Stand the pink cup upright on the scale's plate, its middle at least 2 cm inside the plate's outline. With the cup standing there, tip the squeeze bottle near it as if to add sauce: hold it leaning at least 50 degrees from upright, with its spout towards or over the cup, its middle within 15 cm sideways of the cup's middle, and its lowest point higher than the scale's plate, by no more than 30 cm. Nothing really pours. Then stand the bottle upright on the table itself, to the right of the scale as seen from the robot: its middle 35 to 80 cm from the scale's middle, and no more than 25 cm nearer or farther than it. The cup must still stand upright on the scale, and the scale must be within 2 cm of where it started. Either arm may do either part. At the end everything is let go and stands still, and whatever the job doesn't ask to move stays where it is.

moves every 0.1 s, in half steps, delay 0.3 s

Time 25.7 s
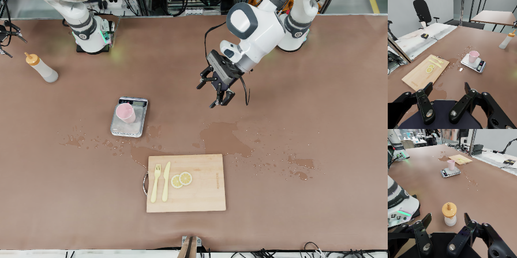C570 R307711422560572465452498412085e349596500 L508696353437568462449500586085e609595445

R524552490
R516532493
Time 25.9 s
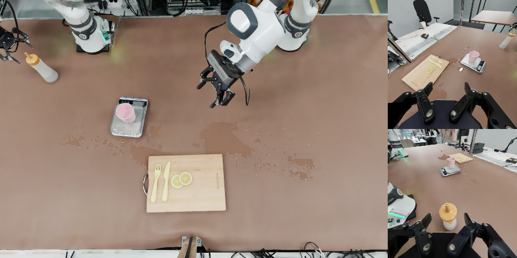C570 R312720418561571465452498412085e345595495 L508696352437568462449500586085e609595445

R513520494
R511510495
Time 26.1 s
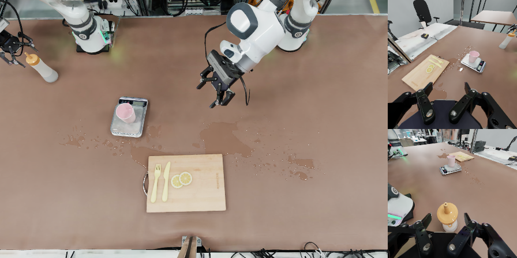C570 R314725418561572466452499412085e343594491 L508696352437568462449500586085e609595445

R510508493
R510506493
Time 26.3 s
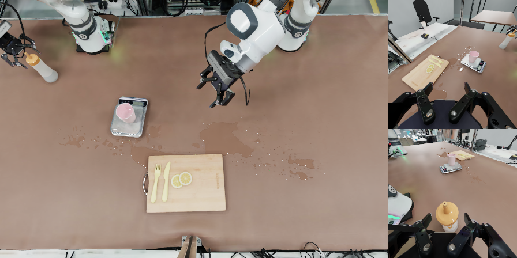C570 R314727417561572467452499412085e342593489 L508696352437568462449500586085e609595445

R510506493
R509506496
